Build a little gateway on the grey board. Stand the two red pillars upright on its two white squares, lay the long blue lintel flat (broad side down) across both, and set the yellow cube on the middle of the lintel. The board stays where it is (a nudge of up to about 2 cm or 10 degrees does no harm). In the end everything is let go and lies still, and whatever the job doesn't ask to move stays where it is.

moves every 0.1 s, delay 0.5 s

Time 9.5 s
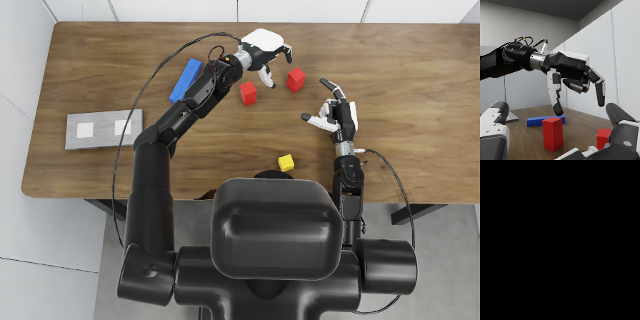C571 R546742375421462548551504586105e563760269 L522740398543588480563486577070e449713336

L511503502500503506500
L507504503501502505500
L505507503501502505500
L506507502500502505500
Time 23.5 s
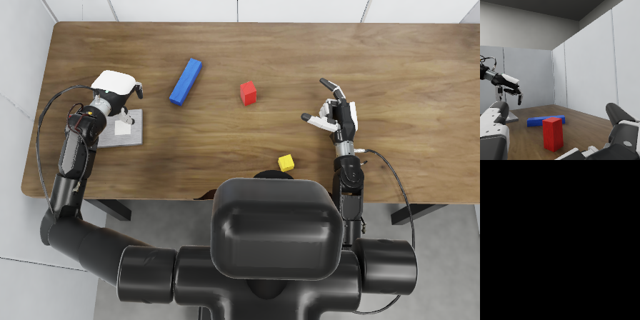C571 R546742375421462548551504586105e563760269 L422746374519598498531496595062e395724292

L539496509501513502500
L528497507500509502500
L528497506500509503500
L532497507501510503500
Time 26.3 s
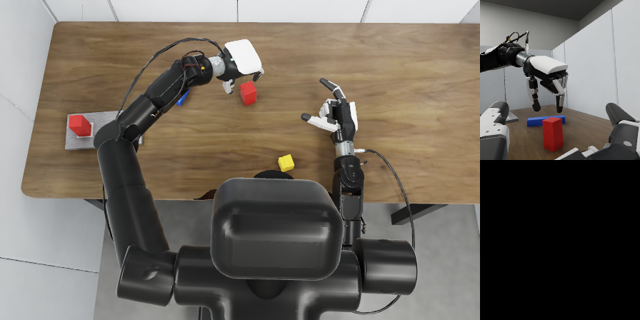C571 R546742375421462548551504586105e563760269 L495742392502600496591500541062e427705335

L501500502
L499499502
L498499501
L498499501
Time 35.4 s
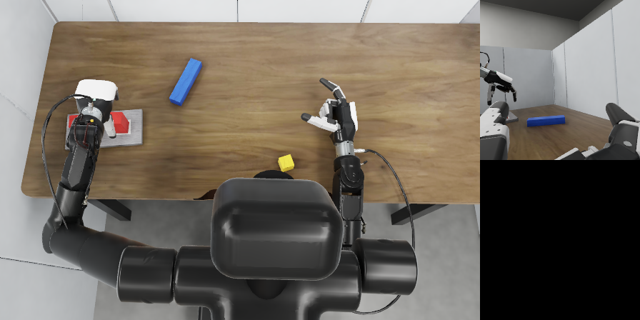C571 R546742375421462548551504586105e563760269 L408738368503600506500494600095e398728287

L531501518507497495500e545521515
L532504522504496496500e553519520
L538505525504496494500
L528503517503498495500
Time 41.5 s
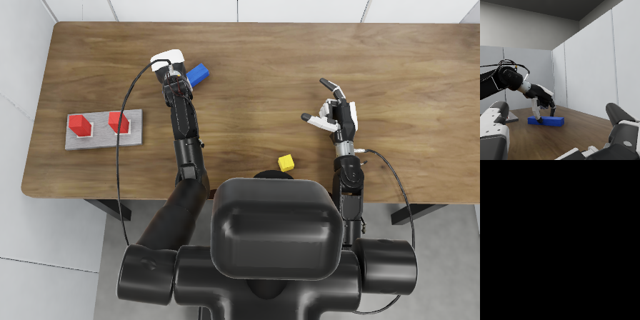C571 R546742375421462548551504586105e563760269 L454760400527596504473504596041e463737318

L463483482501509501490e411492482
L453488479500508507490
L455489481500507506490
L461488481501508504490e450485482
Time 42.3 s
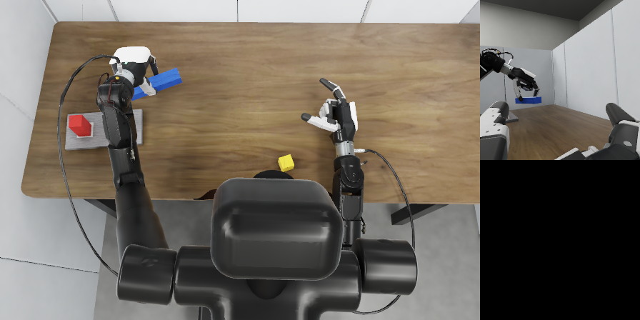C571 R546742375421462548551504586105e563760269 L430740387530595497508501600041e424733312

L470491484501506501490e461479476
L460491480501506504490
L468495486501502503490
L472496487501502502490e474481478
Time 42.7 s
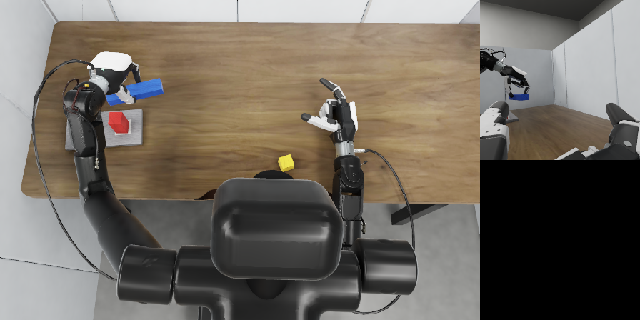C571 R546742375421462548551504586105e563760269 L419736380527596493519502598041e408728305

L473496486501504501490e471476476
L469497484500503503490
L472498486
L482498491500501501490e484482485
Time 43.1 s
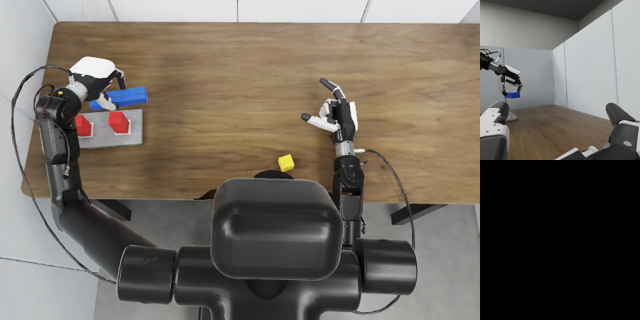C571 R546742375421462548551504586105e563760269 L408735374526596491527502596041e397721298

L488500495e485482486
L488504495501501503490
L491506495
L494506496e493490492
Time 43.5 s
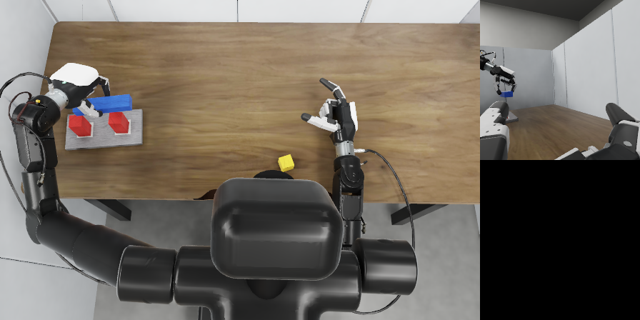C571 R546742375421462548551504586105e563760269 L400734369526596490531501595041e389715290

L494504497500501501490e492487492
L493504497
L493504497
L495502498501501500490
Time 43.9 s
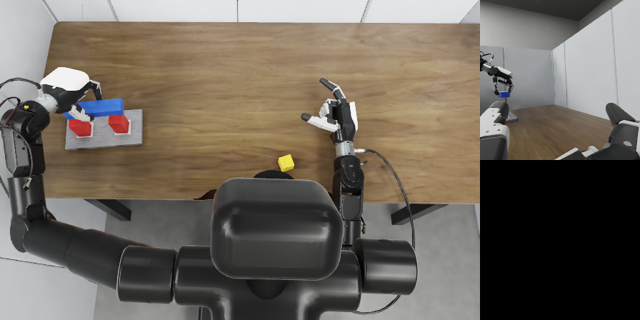C571 R546742375421462548551504586105e563760269 L396735367526596491532500595041e385711286

L497500499e495491496
L499498501e496491498
L499498501
L500498502
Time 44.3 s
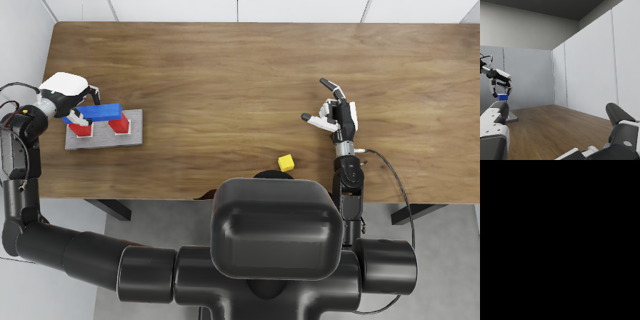C571 R546742375421462548551504586105e563760269 L394737366526596490533501594041e383708284

L500497502
L501496502
L501497502
L500498502
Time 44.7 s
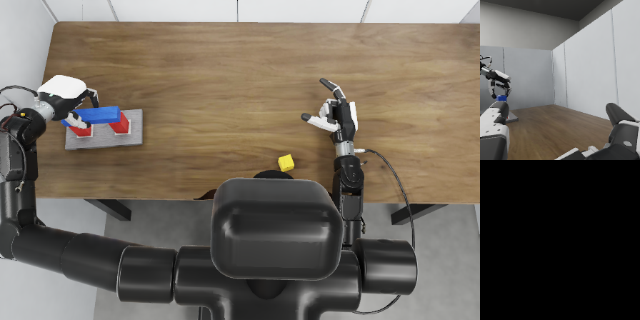C571 R546742375421462548551504586105e563760269 L393738365527596490533501594041e383707282

hold
hold
hold
hold
L500503500
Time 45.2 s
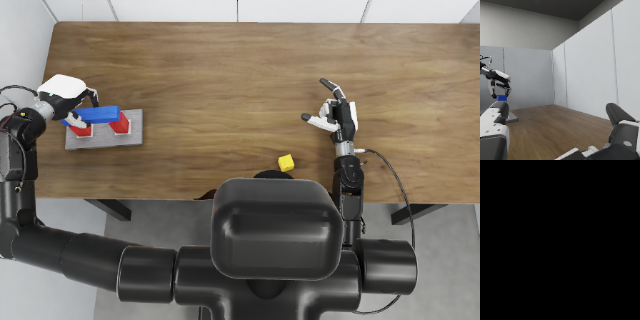C571 R546742375421462548551504586105e563760269 L393738365526596490533500594041e382707282

L501506500500500501490
L501508500
L501509499e497495497
L501508499e496492497
L500506497499500500535
L499503499499500500535
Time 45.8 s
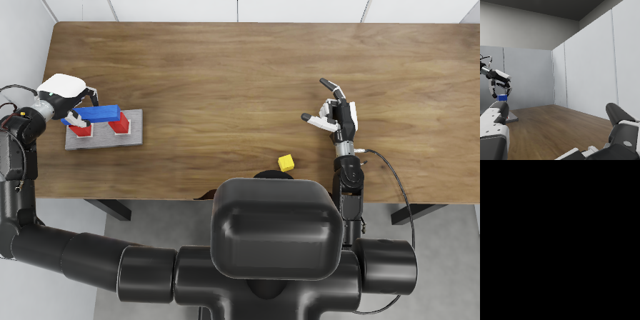C571 R546742375421462548551504586105e563760269 L393738366525596491533500594040e382706282

L500501499499500500521
L500501499499500500507
L500501499500500500505
L500502499
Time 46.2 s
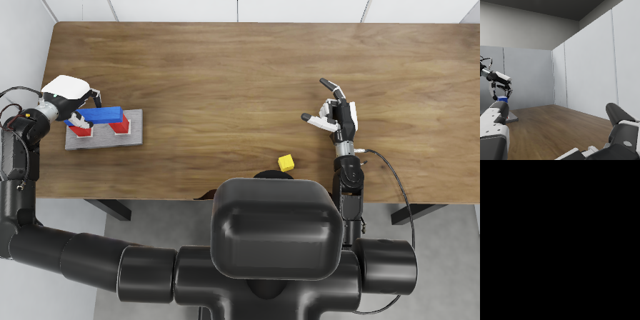C571 R546742375421462548551504586105e563760269 L394741365525596490534500594043e382706282

L500502499
hold
hold
hold
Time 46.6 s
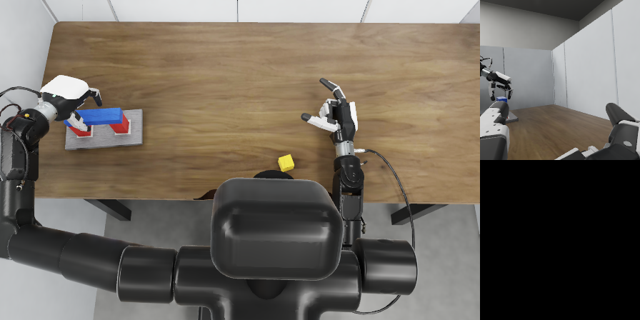C571 R546742375421462548551504586105e563760269 L393740366525596491534500594062e381704282

hold
L505488498
L510475497499502500500
L522475495499505500500
L529480496500507500500
L536485494500508499500e497490502
L524491496500505500500e497490501
L524496495500506501500
L530498494499507500500
L539498492499509499500
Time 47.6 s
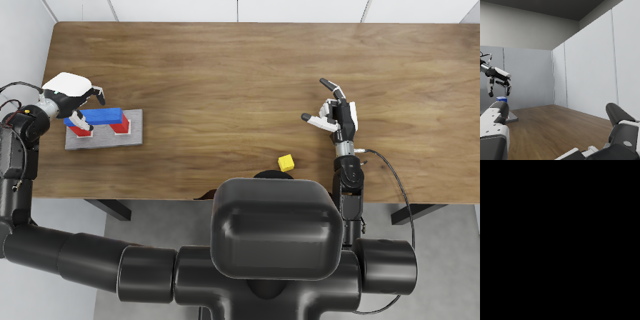C571 R546742375421462548551504586105e563760269 L400733364525596488538502592062e381702282

L528498494500506499500
L528500494499506499500
L532501493499506499500
L539501492499508499500
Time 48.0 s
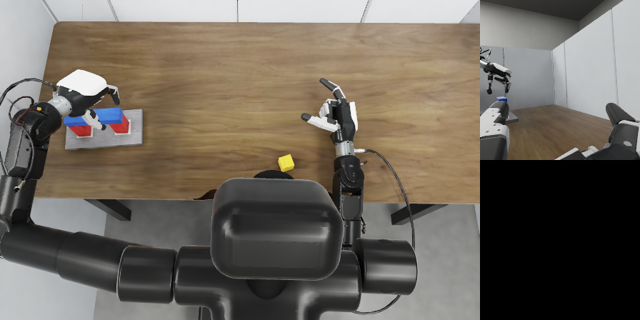C571 R546742375421462548551504586105e563760269 L410730362525596486545501589062e380700283

L528501494499506499500
L528501494499506499500
L533502494499507500500
L540503492499509500500
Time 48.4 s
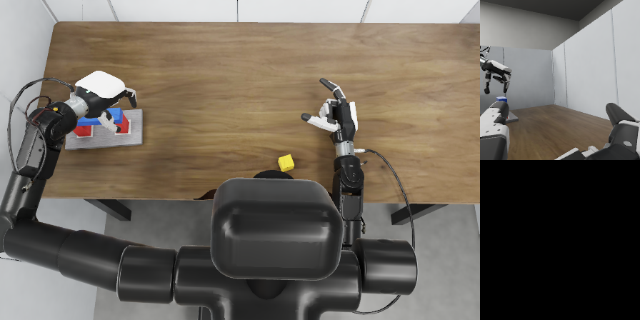C571 R546742375421462548551504586105e563760269 L421730360525595483552501585062e381702285

L528502494499507499500
L527502495500506499500
L532503494499507500500
L540504491499509499500
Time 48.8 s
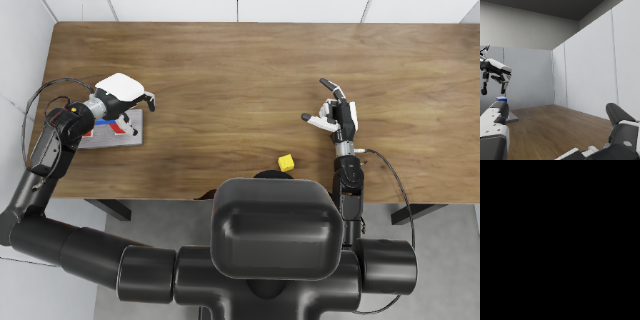C571 R546742375421462548551504586105e563760269 L433731358524595480559502581062e383704289

L528502494500506499500
L527502494500506500500e508502514
L532504494499507500500e511503518
L538504492499508499500
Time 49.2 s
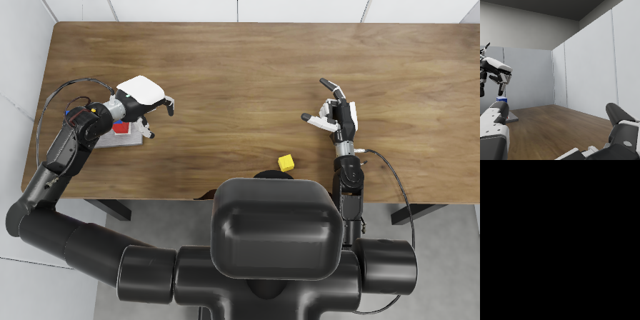C571 R546742375421462548551504586105e563760269 L444732356523594477565502576062e387707293

L528502495500506499500
L527503494500506500500
L532505494499507500500
L539505491498509499500
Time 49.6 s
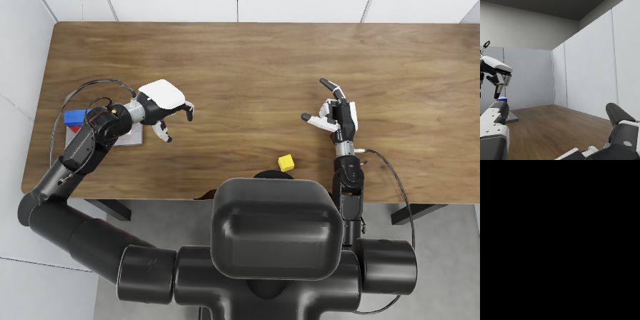C571 R546742375421462548551504586105e563760269 L455733354522594474572502570062e390710299

L528503493499506499500
L527503494500506500500
L531505494500507500500
L539506491499508499500
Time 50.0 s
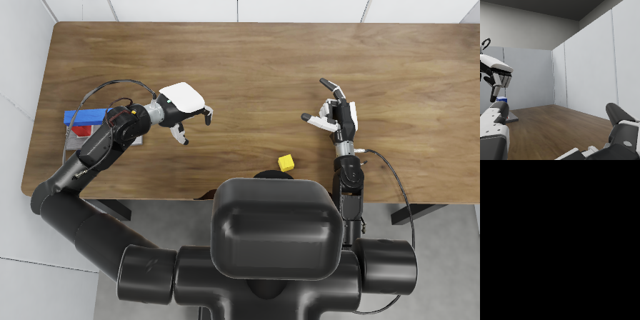C571 R546742375421462548551504586105e563760269 L466735352521594472577502564062e396713305

L528505493499506499500
L527505494499506500500
L531506494499507500500e521503517
L538507492499508499500
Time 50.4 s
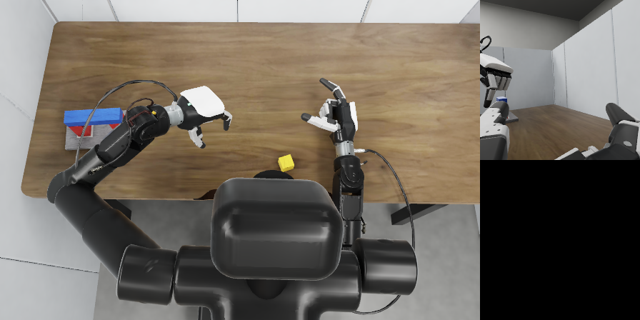C571 R546742375421462548551504586105e563760269 L477737350519593470582501557062e402716311

L527504494500506499500
L527505494499505499500
L532507494499506500500
L538508493499508499500
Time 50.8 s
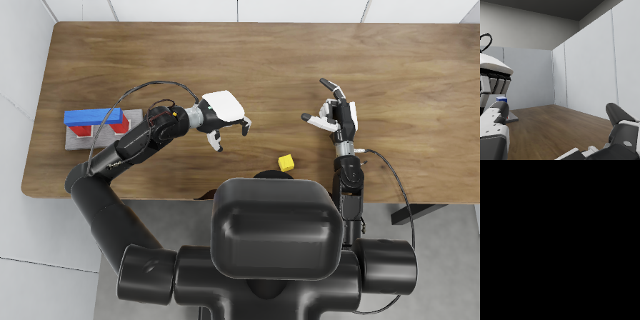C571 R546742375421462548551504586105e563760269 L489739348517593466587502550062e410719316

L528505494500506499500
L527507495500506499500
L528509494500506500500
L529509494499506500500
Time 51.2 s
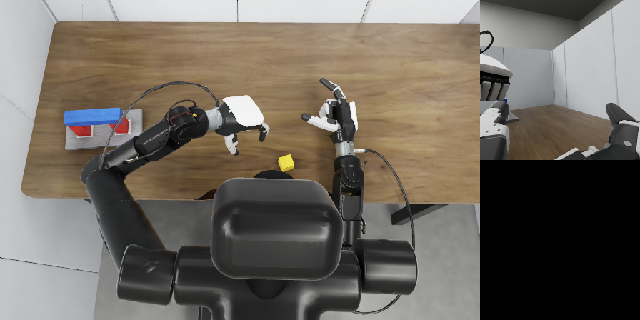C571 R546742375421462548551504586105e563760269 L500742346516592464590502543062e418721321

L526507494499506499500
L517504497500504499500
L511506498
L509508499
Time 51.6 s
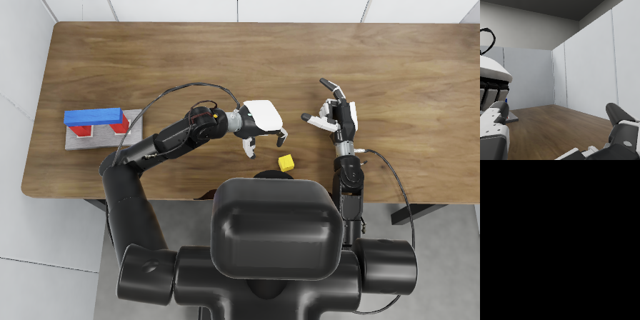C571 R546742375421462548551504586105e563760269 L510745344514592462593501536062e427723324

L509509498500502500500
L508507497
L507507498
L506506498500502500500
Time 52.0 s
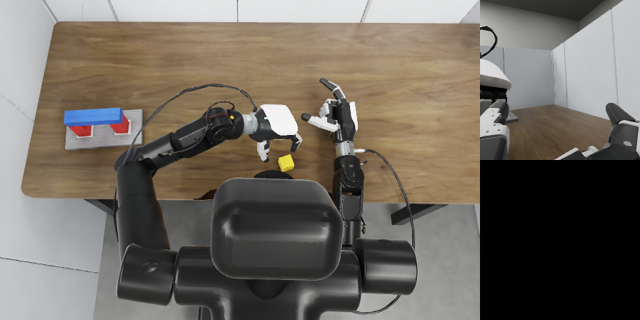C571 R546742375421462548551504586105e563760269 L518747343513591461595500531062e433725326

L506507498
L506507499
L504504499
L502502499
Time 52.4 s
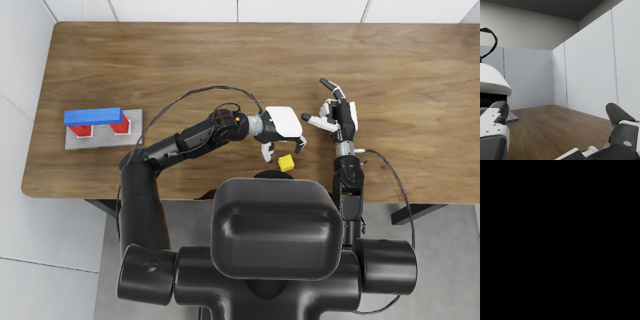C571 R546742375421462548551504586105e563760269 L520749343512591461596500530062e436726326

hold
hold
L501506498
L501512497
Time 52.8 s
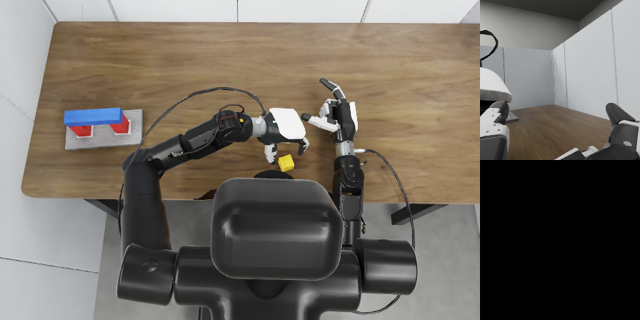C571 R546742375421462548551504586105e563760269 L522751342511591461596500528062e437726326

L500517496
L500520497
L500518498
L500516498
L500511499
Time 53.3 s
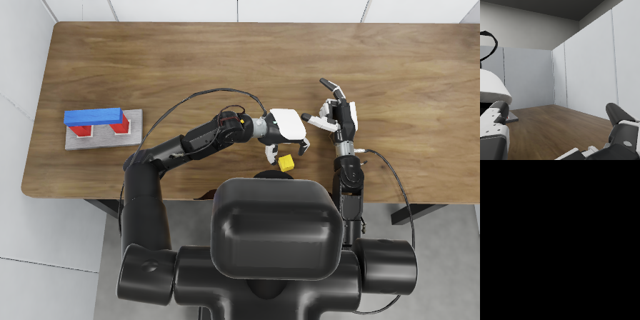C571 R546742375421462548551504586105e563760269 L523753342512591461596500528062e437727325

L500508499
L500504500500501500460
L500502499500501500460
L500501500500500500472
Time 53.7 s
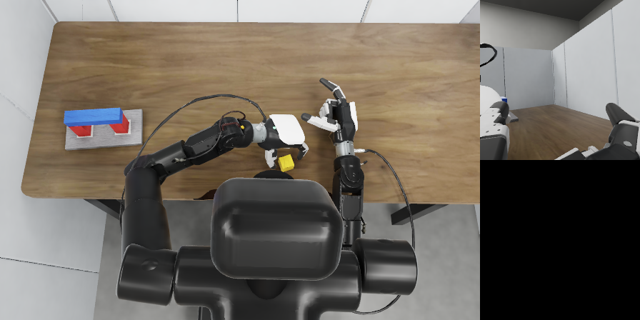C571 R546742375421462548551504586105e563760269 L523760342512591461596500528062e437730323

L501500500500500500485
L501500500500500500485
L501500499500500500485
L492489501500498500490
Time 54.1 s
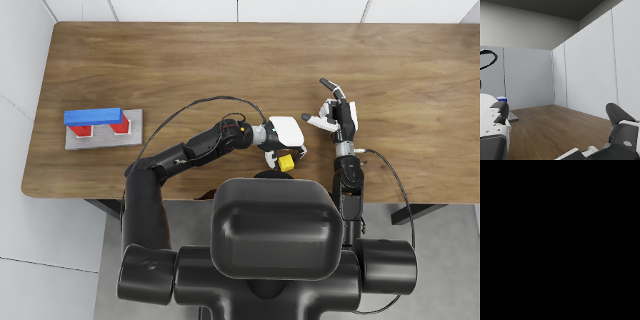C571 R546742375421462548551504586105e563760269 L522762342511591461596500528033e437731322

L485479503500496500490
L474477506500493500490
L466480510501490500490
L462483510500489500490
L474491505499493500490
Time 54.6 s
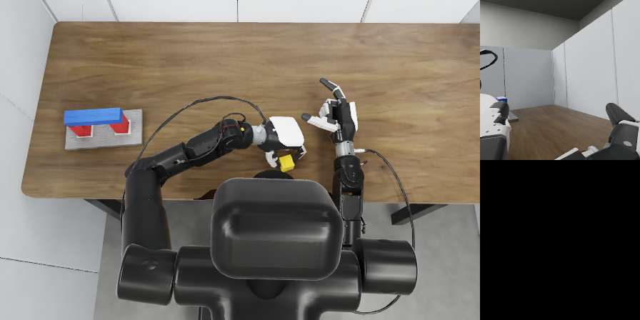C571 R546742375421462548551504586105e563760269 L522761341511591460596500528033e436730322

L474492505500493500490
L469490506500492501490
L462488508500490501490e475501483
L473492507500492500490e485504486
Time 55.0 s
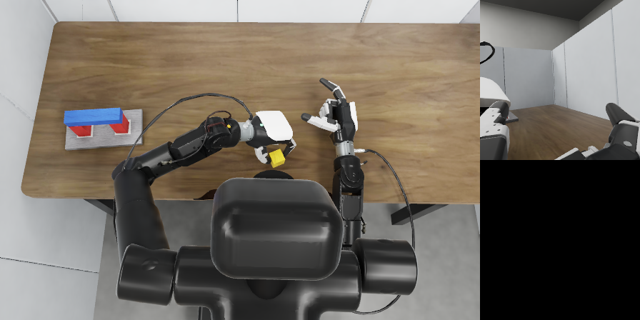C571 R546742375421462548551504586105e563760269 L512753343516591462592500538033e428728320

L474493505500492500490
L468492506500491500490
L461490508500489500490
L472493507500492501490
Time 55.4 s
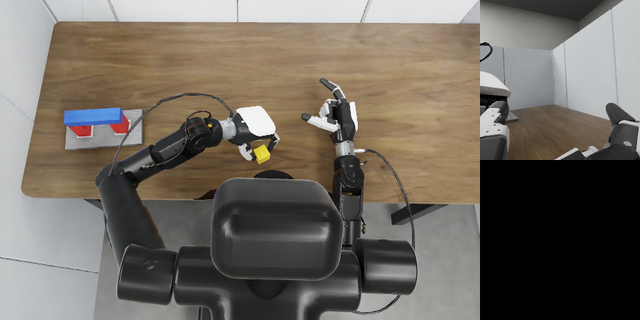C571 R546742375421462548551504586105e563760269 L501750345519591464588500547033e420727316

L473493506500493501490
L468492506499492500490e483498484
L461491508500489500490e479497480
L472494506500492500490
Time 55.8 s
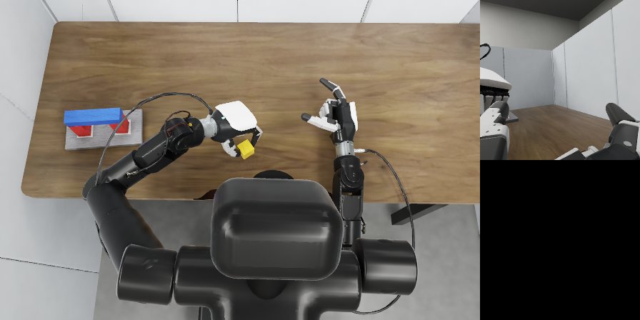C571 R546742375421462548551504586105e563760269 L490747347524591466582500557033e413727311

L473494504500493500490
L468492505500491500490
L461491508500489501490
L473493506500492500490
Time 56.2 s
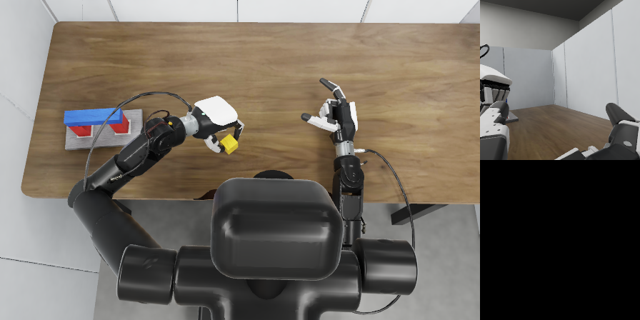C571 R546742375421462548551504586105e563760269 L479744349527591469576500565033e406725306

L473493506500492500490
L468493507500490500490
L461492509500488500490e486494482
L472494506500492500490e492497487
